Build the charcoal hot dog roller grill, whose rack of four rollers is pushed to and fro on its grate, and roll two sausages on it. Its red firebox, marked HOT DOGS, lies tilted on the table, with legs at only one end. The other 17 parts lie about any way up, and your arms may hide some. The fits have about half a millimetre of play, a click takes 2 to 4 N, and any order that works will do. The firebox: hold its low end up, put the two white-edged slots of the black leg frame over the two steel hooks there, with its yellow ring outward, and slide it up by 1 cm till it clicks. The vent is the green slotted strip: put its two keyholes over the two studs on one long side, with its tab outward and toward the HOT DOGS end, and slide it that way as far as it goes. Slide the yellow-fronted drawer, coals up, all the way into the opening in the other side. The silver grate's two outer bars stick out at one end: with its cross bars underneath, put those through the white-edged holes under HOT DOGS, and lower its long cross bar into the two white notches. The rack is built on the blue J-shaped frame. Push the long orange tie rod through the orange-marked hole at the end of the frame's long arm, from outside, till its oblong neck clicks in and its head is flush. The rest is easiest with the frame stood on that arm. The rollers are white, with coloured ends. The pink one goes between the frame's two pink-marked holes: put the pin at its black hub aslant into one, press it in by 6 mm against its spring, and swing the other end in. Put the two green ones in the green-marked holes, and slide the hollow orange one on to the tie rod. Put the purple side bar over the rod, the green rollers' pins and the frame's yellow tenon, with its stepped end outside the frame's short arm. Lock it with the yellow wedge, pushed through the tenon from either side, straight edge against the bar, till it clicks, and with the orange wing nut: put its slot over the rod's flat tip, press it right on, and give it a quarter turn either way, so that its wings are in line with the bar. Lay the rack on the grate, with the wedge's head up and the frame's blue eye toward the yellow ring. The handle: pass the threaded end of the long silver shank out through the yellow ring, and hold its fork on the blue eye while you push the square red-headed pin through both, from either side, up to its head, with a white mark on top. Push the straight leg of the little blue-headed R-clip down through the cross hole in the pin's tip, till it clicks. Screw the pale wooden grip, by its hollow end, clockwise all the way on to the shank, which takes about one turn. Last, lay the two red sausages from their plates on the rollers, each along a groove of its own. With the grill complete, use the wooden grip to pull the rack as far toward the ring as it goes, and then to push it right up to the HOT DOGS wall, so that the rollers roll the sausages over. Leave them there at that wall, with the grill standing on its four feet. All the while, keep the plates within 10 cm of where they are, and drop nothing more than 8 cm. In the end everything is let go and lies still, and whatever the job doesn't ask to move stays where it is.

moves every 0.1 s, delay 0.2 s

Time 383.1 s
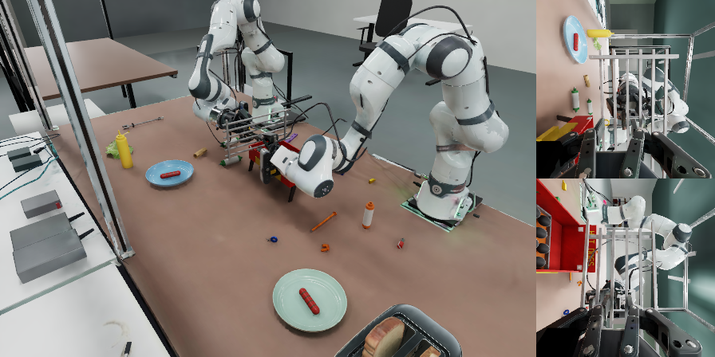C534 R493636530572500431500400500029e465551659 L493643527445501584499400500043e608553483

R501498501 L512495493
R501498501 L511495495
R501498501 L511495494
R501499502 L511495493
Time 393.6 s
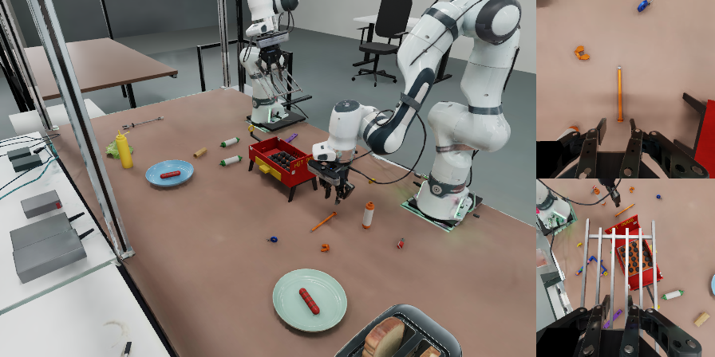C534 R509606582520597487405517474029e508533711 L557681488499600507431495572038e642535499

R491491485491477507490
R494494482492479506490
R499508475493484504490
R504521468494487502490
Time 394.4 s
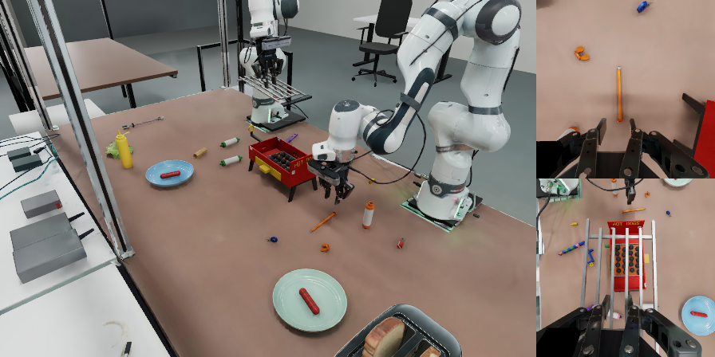C534 R503611578511598484417501445029e506533709 L557681488499600507431495572038e642535499

R512527468497495498490
R512530470497496498490
R512532469497497498490
R512535469497497499490
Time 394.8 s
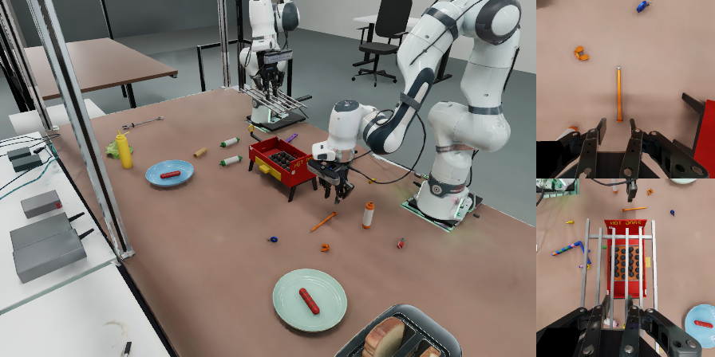C534 R504621573512598484418501443029e503532702 L557681488499600507431495572038e642535499

R512529473497498499490
R512527475497499498490
R511522477497499498490
R511519478497499498490
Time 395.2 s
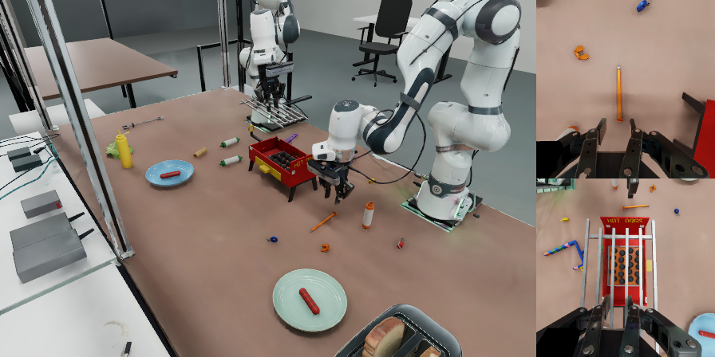C534 R505631569512598484419501441029e500532695 L557681488499600507431495572038e642535499

R510516480
R511514481
R510511482
R510509482
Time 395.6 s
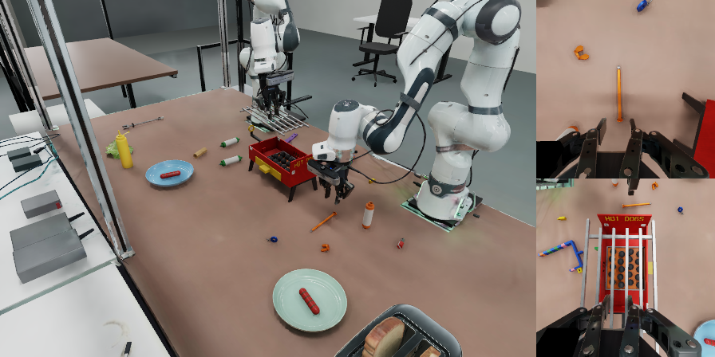C534 R506638566513598484419501441029e498533690 L557681488500600507431495572038e642535499

R509508483
R509508483
R509508483
R509506484
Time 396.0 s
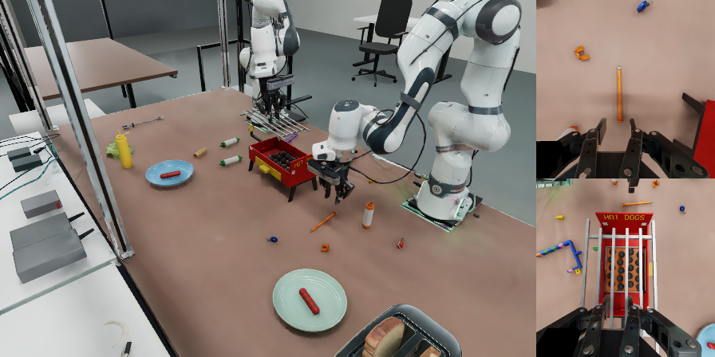C534 R507641565513598485420501441029e497533688 L557681488499600507431495572038e642535499

R509504484
R509501485
R509499485
R509499486
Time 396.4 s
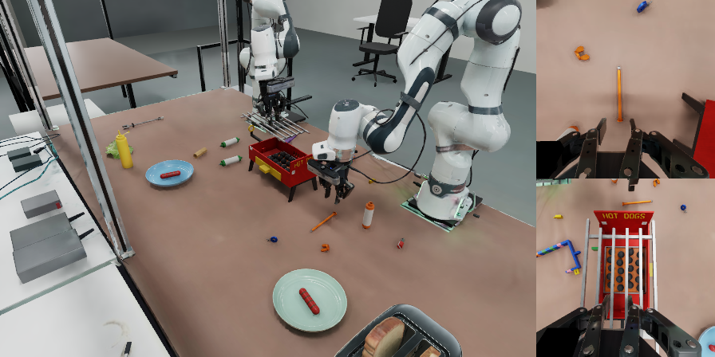C534 R507643565513598485420502441029e496533687 L557680488499600507431495572038e642535499

R509499486
R508498486
R508499486
R508499486
R508499486
R508499486
R508499486
R507499487
R504499490
R501498492
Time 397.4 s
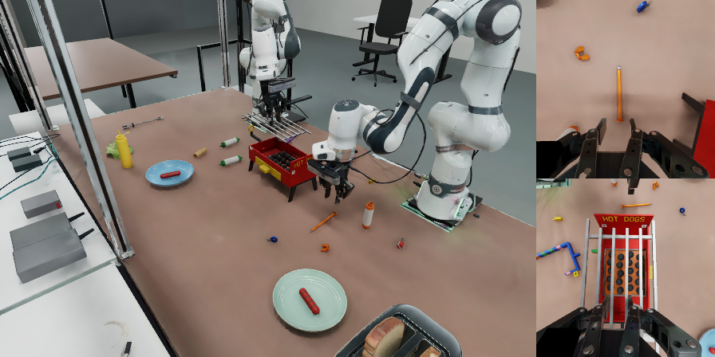C534 R508643563513598483420501441029e496534686 L557680488499600507431495572038e642535499

R499497494
R499497495
R498497495
R498497495
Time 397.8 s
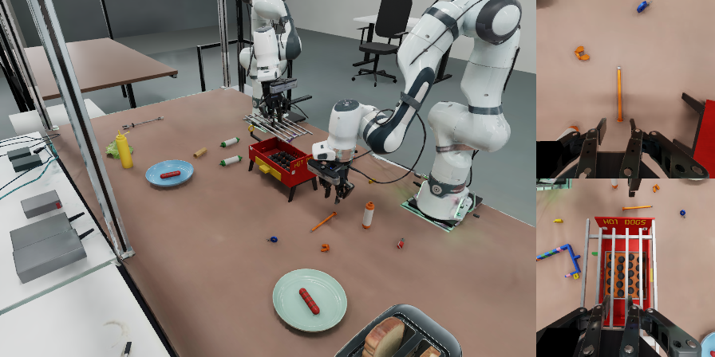C534 R509644562514597482420501440029e496534685 L557680488499600507431495572038e642535499

R498497495
R498497495
R498497495
R499498496
R500499497
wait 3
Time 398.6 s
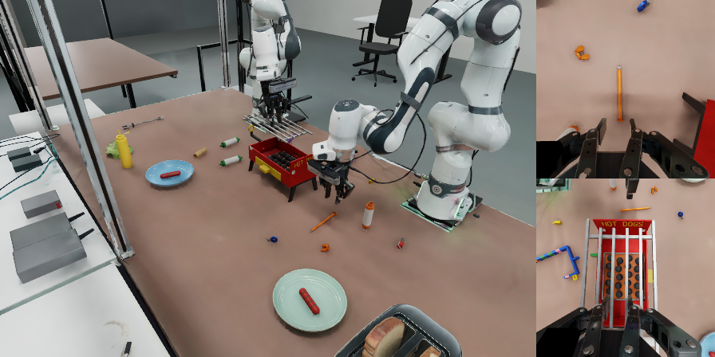C534 R509643561514597482419500441029e495534685 L557681488500600507431495572038e642535499

R502514499
R503529496501500501490
R504541494
R505548494
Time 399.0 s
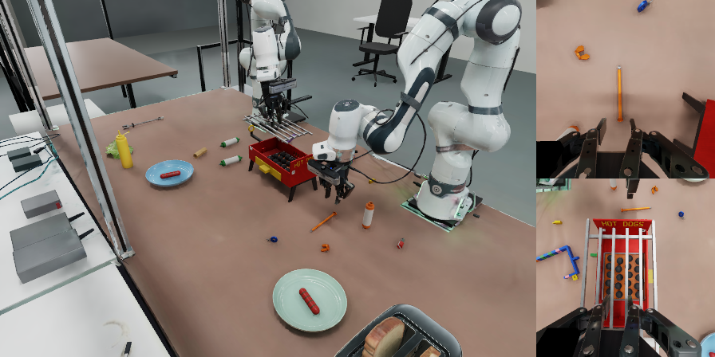C534 R509644561514597482420500441029e495534683 L557681488500600507431495572038e642535499

R505547496
R504540498
R502527500
R501519502
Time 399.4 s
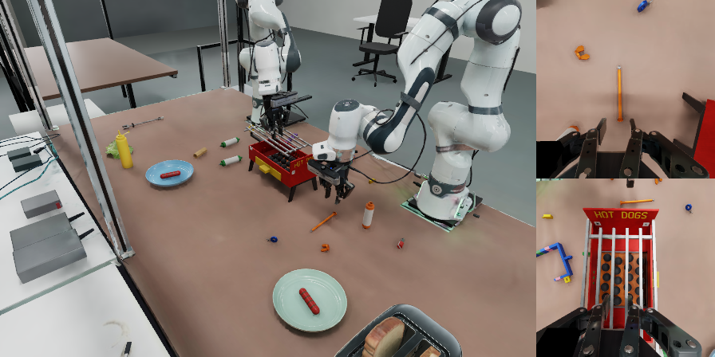C534 R510657558513598483420501440029e491537675 L557681488500600507431495572038e642535499

R500514502
R500512502
R500511503
R500510503
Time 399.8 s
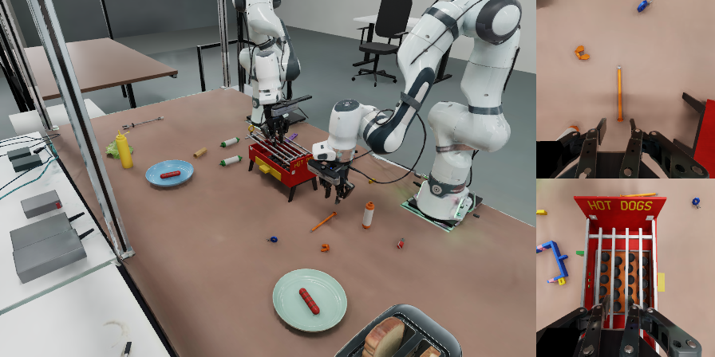C534 R511664557514598483420501440029e489539670 L557681488500600507431495572038e642535499

R500510504
R500510504
R500510503
R500508504
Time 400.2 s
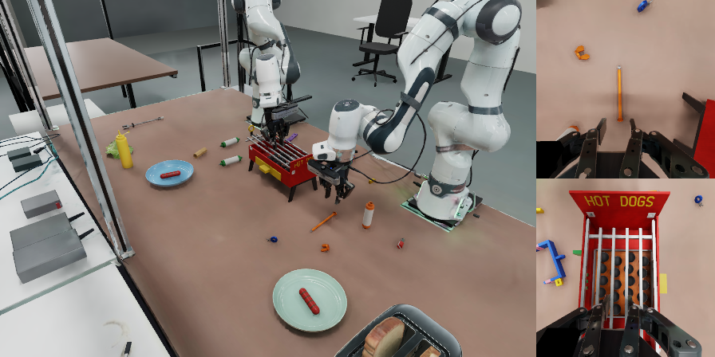C534 R511667557514598483420501440029e488540668 L557681488500600507431495572038e642535499

R499505504
R499503504
R499500504
R499500504
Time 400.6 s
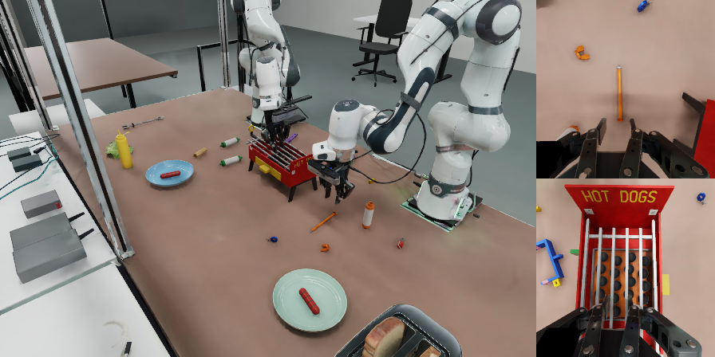C534 R512669557514598483420501440029e488541666 L557681488500600507431495572038e642535499

R499499504
R499499504
R499499504
R499499504
R499499504
R499500505
R499500505
R499499505
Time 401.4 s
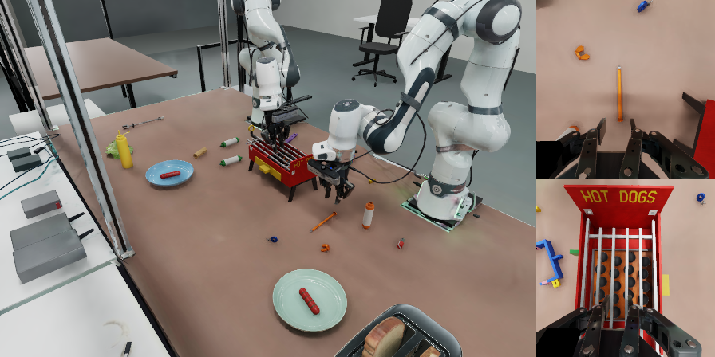C534 R512669557514598483420501441029e488541666 L557681488500600507431495572038e642535499

R499498504
R499497503
R499497503
R499497503
R499497503
R499497503
R499497503
R499497503
R499497503
R499497503
R499497503
R499498502
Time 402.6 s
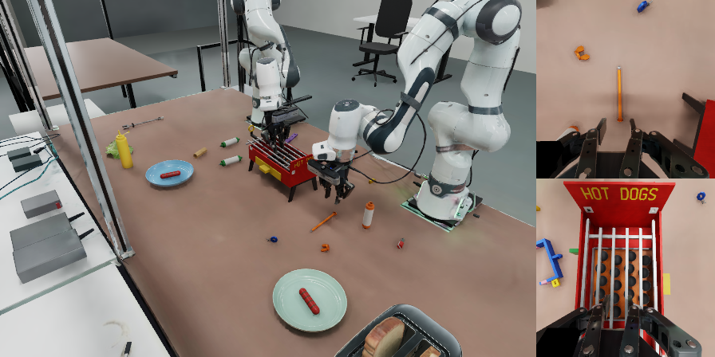C534 R511670557514598483420501441029e488541666 L557681488499600507431495572038e642535499

hold
hold
hold
hold
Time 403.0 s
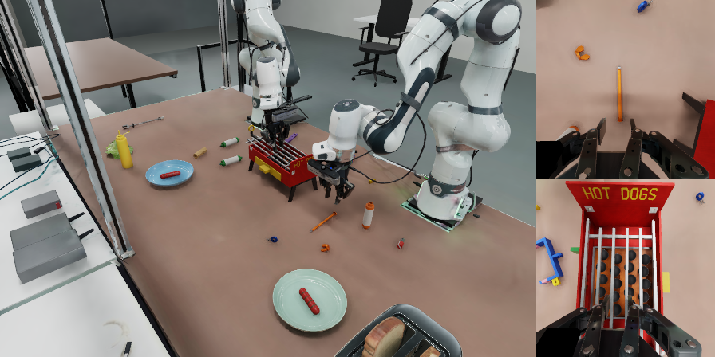C534 R511669558513598482419500441029e488540667 L557681488499600507431495572038e642535499

R501500498
R503500496
R504500494
R505500492
R506500490
R507500488
R506500489
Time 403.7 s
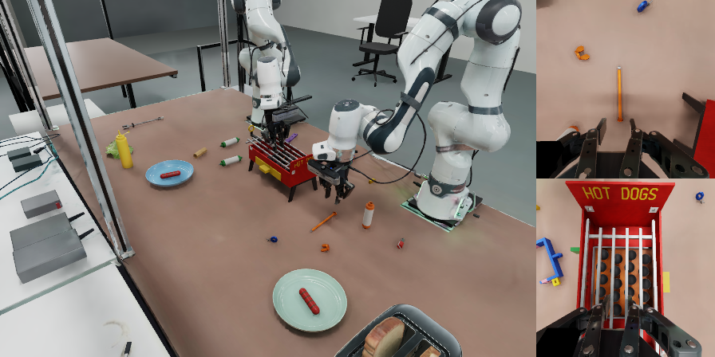C534 R511669558513598482419500441029e488540667 L557681488499600507431495572038e642535499

R505501490
R504502491
R503503491
R503503491
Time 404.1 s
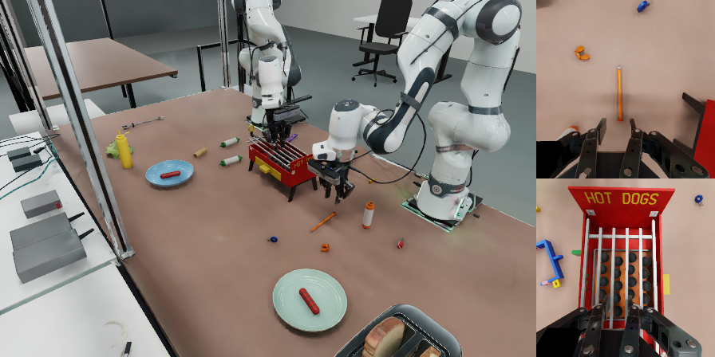C534 R512668557512598482419499441029e489540667 L557681488499600507431495572038e642535499

R503504492
R502505493
R502505494
R502505495
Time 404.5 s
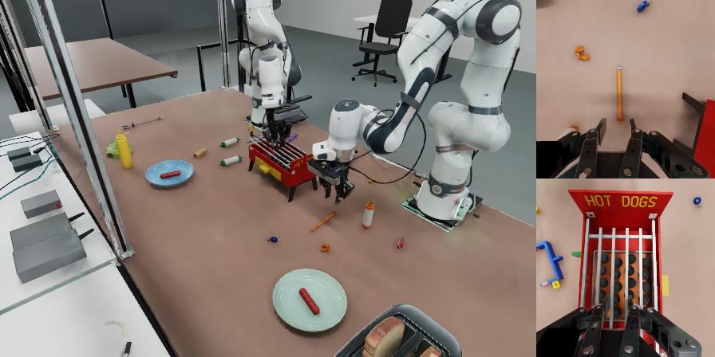C534 R513668557512597481419499441029e489540667 L557681488499600507431495572038e642535499

R502505495
R501504496
R501504496
R501504496
R501504496
R501504496
R501504496
R501503497
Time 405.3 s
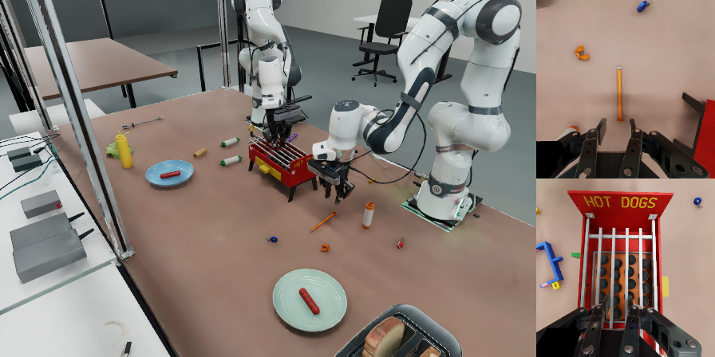C534 R513668556513597482419499441029e488541666 L557681488499600507431495572038e642535499

R500502498
hold
hold
hold
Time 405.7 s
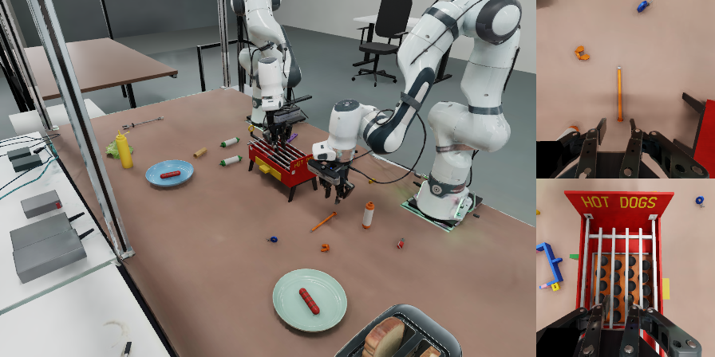C534 R513669555513597482419500441029e488541665 L557681488499600507431495572038e642535499

hold
R501499499
R502499497
R502500497
R502500498
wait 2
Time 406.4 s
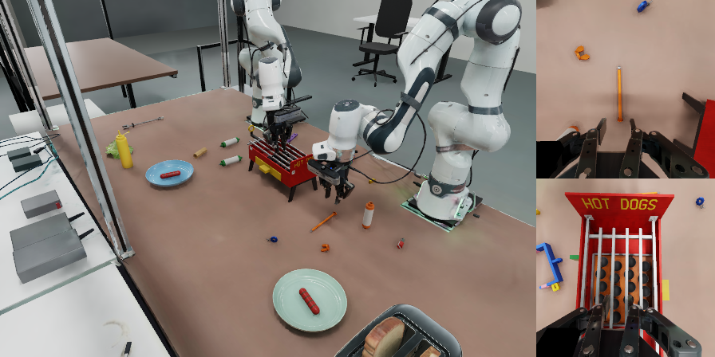C534 R513669555513598482420500440029e488542665 L557681488499600507431495572038e642535499

hold
hold
R500501499
hold
hold
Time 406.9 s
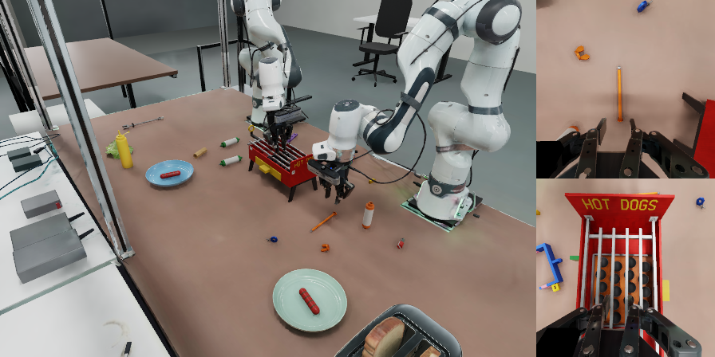C534 R514669554513598483420500441029e488542664 L557681488499600507431495572038e642535499

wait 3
R501500499
R502500498
R502500498
R501500498
hold
hold
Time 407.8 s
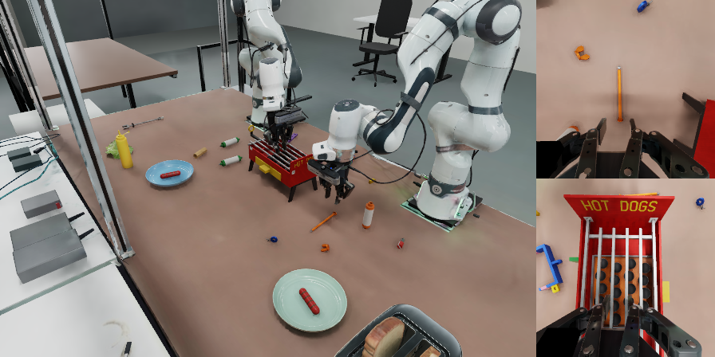C534 R514669554513598482419500441029e488542664 L557681488499600507431495572038e642535499

hold
R502500498
R504500496
R504501495
R503501496
R502501498
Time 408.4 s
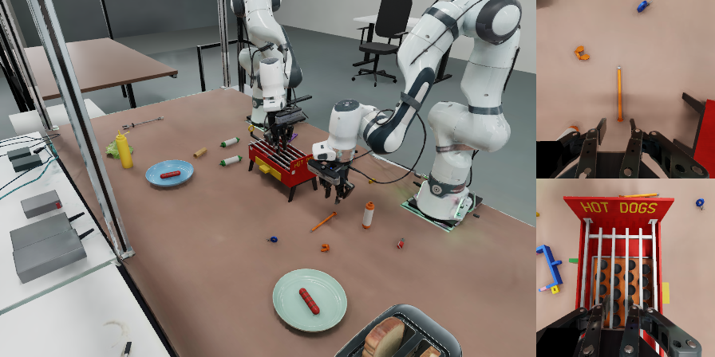C534 R514669553513598483419500441029e488542663 L557681488499600507431495572038e642535499

hold
hold
hold
hold
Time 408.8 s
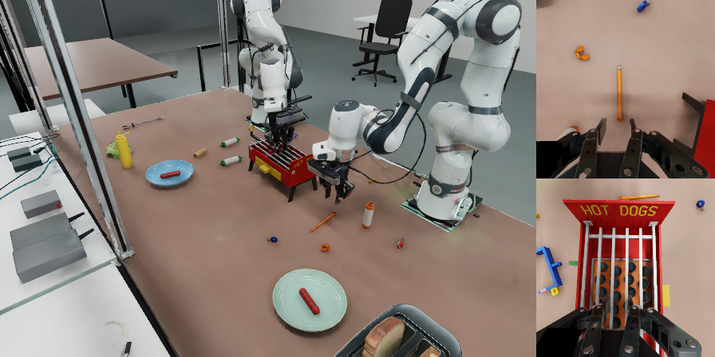C534 R515669552513598483419500441029e488543663 L557681488499600507431495572038e642535499

R502500498
R503500495
R504500495
R503500495
R502501497
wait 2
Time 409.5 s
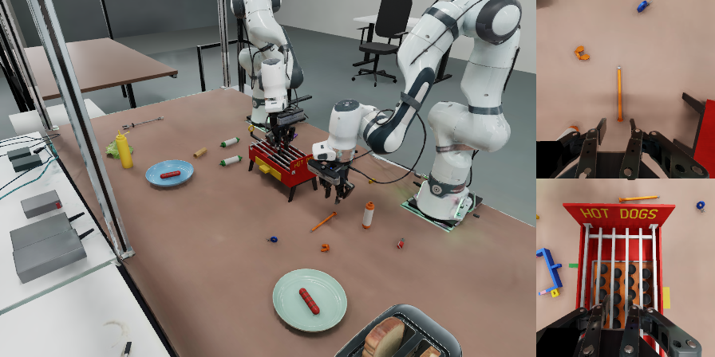C534 R516669551513598483419500441029e488543662 L557681488499600507431495572038e642535499

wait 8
R500501500499500500490
hold
hold
hold
hold
R501502500
R501502500498500499490
R501502500
hold
hold
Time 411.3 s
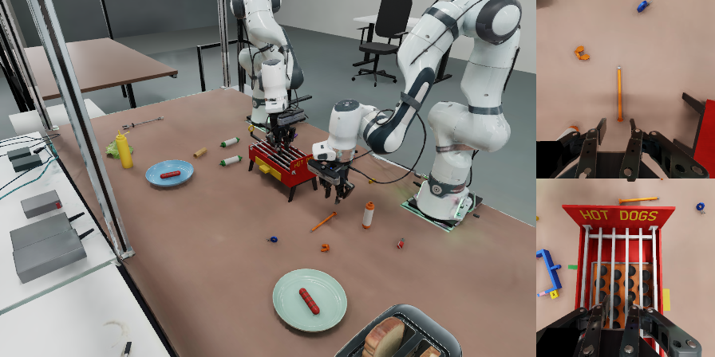C534 R516670550513597482420500441029e488544661 L557681488499600507431495572038e642535499

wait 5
R500501502
R500502502
R500502502
R500503502498500499490
R500504502
R499504502497500498490
R499505502497500498490
R499505502497500498490
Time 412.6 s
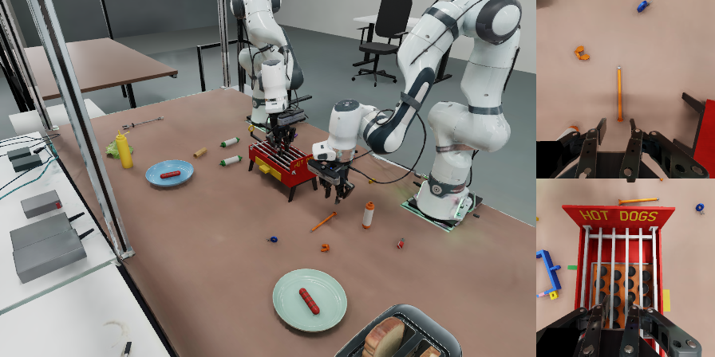C534 R516670550514597481419500441029e488544661 L557681488499600507431495572038e642535499

R499506502497500498490
R499506502497500497490
R499506502498500497490
R499506502498500497490
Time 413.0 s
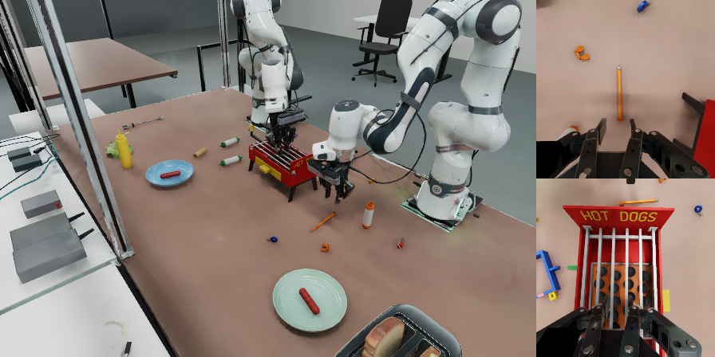C534 R516670550514597480419499441029e488543661 L557681488499600507431495572038e642535499

R499506502
R499506502
R499506502
R499506502
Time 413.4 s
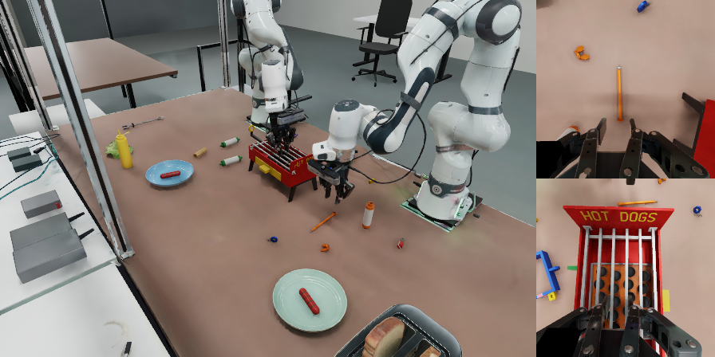C534 R516670550514597479419499441029e488543662 L557681488499600507431495572038e642535499

R499506502
R499506502
R497507505497500497490
R495509508496500496490
R498509507496500496490
R500509507498500497490
R500508504
